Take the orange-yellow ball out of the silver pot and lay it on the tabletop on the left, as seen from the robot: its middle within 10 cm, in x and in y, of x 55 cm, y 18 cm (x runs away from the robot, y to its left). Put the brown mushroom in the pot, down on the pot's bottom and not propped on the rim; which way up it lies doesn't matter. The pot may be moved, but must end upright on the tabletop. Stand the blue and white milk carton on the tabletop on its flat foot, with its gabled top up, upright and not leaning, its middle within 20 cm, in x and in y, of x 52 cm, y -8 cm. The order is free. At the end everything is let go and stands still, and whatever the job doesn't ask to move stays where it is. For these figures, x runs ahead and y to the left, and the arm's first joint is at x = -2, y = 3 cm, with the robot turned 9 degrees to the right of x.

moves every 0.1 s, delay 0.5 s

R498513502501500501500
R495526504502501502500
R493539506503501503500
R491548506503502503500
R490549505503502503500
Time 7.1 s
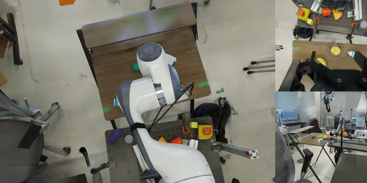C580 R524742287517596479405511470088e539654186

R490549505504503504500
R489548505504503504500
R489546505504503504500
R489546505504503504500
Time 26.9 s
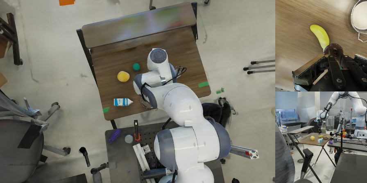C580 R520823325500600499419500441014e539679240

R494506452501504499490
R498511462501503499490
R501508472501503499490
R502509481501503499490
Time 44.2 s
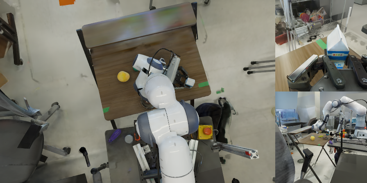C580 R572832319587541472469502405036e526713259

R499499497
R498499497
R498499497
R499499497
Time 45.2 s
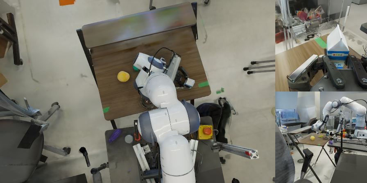C580 R572832319585542470467500406036e527715259

R501499502
R501499502
R501499501
R502500501
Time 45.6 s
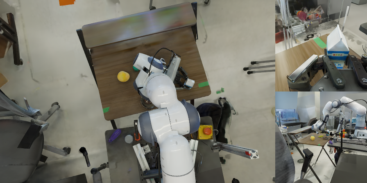C580 R572832318585542469467499406036e527714259

hold
R502500501
R502500501500499499540
R501500501500499499540
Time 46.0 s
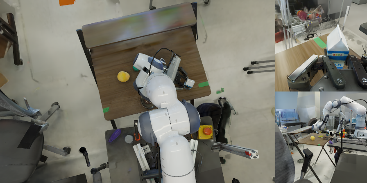C580 R572832318585543470467499406036e527714259

R500500501500499499540
R500500501500499499536
R500500502500499499528
R500500502500499499519
R500500502500499499510
hold
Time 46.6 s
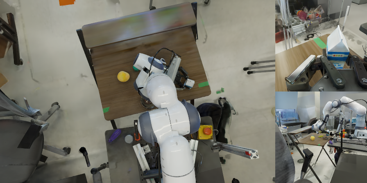C580 R572832318585543470467499406052e527714259

hold
hold
hold
hold
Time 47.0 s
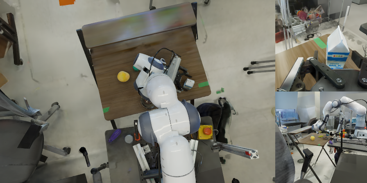C580 R572832318585543470467499406080e527714259

hold
hold
hold
R489493503
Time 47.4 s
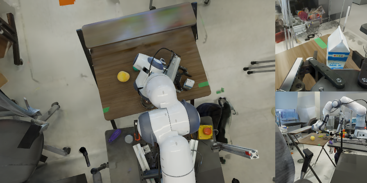C580 R571832319586542471468499405080e525713259

R478484507
R464468512500501500508
R454454515500501500508
R456450513500502501507
R462453509499503502500
R477468503497503503500
R489482499496504503500
R496492496496504503500
R498497495496504503500
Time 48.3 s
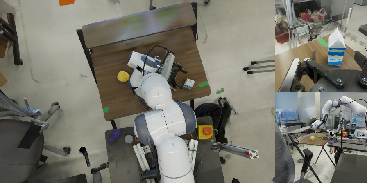C580 R560822324588541474470503405088e522711257

R498498495496503503500
R498498495496503503500
R498498497497503502500
R498498499498502502500
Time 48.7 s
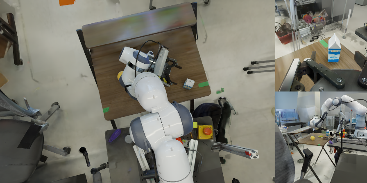C580 R556816325588541474470504405088e520708256

R498499500
hold
hold
hold
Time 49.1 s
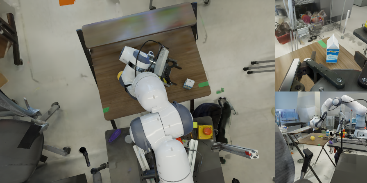C580 R556816324587541472469501405088e520708256

hold
hold
hold
hold
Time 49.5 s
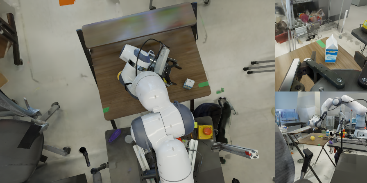C580 R556815324586542470467499405088e521708256

hold
hold
hold
hold
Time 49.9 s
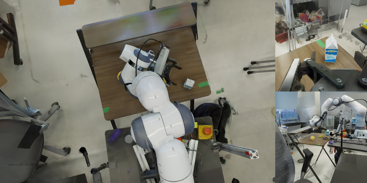C580 R556815324586542470467499405088e521708256

hold
hold
hold
hold
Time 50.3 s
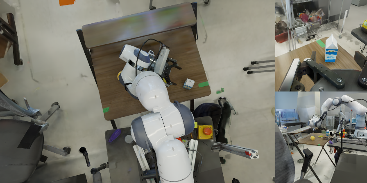C580 R556815324586542470467499405088e521708256

hold
hold
hold
hold
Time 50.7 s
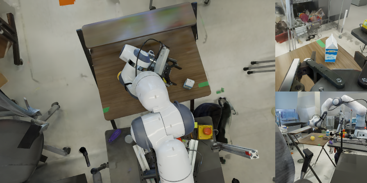C580 R556815324586542470467499405088e521708256

done
